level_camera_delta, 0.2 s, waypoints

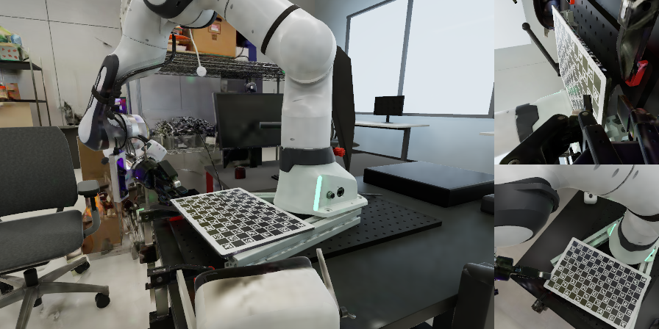R -169 225 661, 76 26 -59, -13 96 26, 32. Camera 273, 0 21 98, 100 0 0

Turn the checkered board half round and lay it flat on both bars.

R513505493501499503501
